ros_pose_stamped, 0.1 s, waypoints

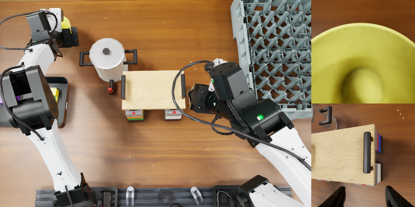R 272 -87 226, 49 34 -80, 1 -92 -38, 44. L 591 369 39, 71 0 -71, 1 -100 1, 92. Camera 33 24 898, 30 0 -95, -1 -100 -1
right_pose: {position: {x: 0.2724, y: -0.0873, z: 0.2258}, orientation: {x: -0.948, y: 0.043, z: -0.251, w: 0.190}}
right_gripper: {position: 0.0438}
left_pose: {position: {x: 0.5906, y: 0.3691, z: 0.0392}, orientation: {x: 0.924, y: 0.007, z: 0.382, w: 0.002}}
left_gripper: {position: 0.0922}

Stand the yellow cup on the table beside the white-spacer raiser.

right_pose: {position: {x: 0.2727, y: -0.0872, z: 0.2262}, orientation: {x: -0.949, y: 0.043, z: -0.251, w: 0.188}}
right_gripper: {position: 0.0444}
left_pose: {position: {x: 0.5942, y: 0.3711, z: 0.0449}, orientation: {x: 0.922, y: 0.006, z: 0.386, w: -0.004}}
left_gripper: {position: 0.0932}
